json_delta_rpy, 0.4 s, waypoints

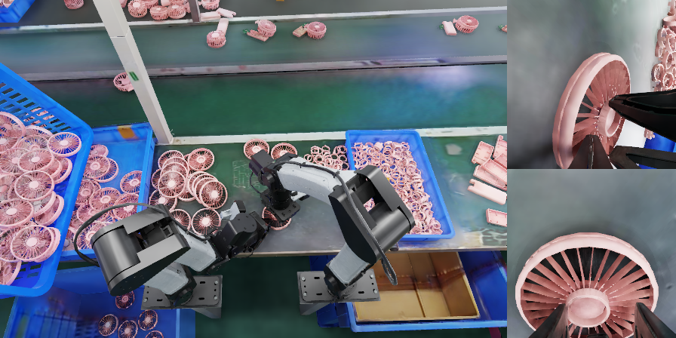R 203 -65 29, -3 -2 -100, -81 -59 4, 41. L 181 -33 20, 55 -63 -55, 34 -43 84, 0. Camera -119 3 825, 52 0 -86, -3 -100 -2

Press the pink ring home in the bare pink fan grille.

{"right": {"position": {"x": 6.7, "y": 4.1, "z": 5.4}, "rotation": {"roll": 1.1, "pitch": -1.6, "yaw": 0.0}, "grip": 0.43}, "left": {"position": {"x": -3.1, "y": 4.7, "z": -8.6}, "rotation": {"roll": 2.0, "pitch": 1.4, "yaw": 0.0}}}
